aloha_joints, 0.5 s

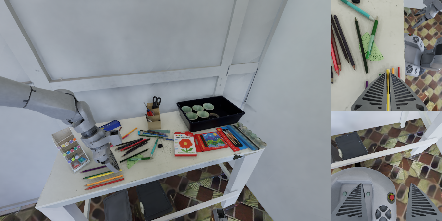R joints -82 1 -1 -102 0 -54 0, 242 -213 -279, 26 2 -96, 1 -100 -2, 119. L joints -67 56 153 -105 -59 28 -37, 414 262 34, -9 -24 -97, -95 -27 16, 5. Base. Camera 54 23 647, 81 0 -59, -1 -100 -1
[-1.166, 0.974, 2.666, -1.840, -1.024, 0.491, -0.643, 0.04, -1.432, 0.010, -0.017, -1.779, 0.001, -0.950, 0.000, 0.99, 0.000, 0.000, 0.000]

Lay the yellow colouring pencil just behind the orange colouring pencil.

[-1.144, 0.984, 2.677, -1.820, -1.006, 0.464, -0.642, 0.00, -1.432, 0.010, -0.017, -1.779, 0.001, -0.950, 0.000, 0.99, 0.000, 0.000, 0.000]
